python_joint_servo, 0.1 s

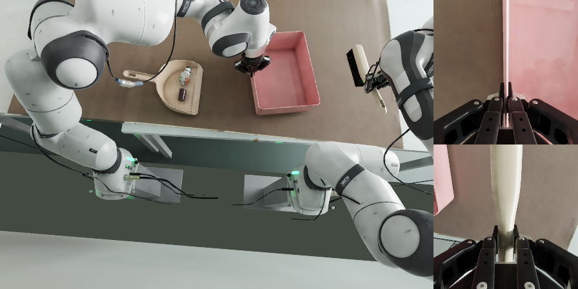R joints -3 -53 -16 -156 -14 104 -19, 266 -520 190, 0 0 -100, 19 -98 0, 21. L joints -23 19 -40 -110 14 132 -77, 356 -129 85, 3 -14 -99, 18 -97 14, 5. Camera -163 -24 926, 25 1 -97, 8 -100 1
right.servo_j([-0.060, -0.932, -0.283, -2.730, -0.242, 1.821, -0.336])
right.gripper.move(0.021)
left.servo_j([-0.396, 0.335, -0.706, -1.911, 0.252, 2.308, -1.335])
left.gripper.move(0.005)

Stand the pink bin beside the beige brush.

right.gripper.move(0.000)
left.servo_j([-0.410, 0.376, -0.693, -1.896, 0.278, 2.337, -1.345])
left.gripper.move(0.000)
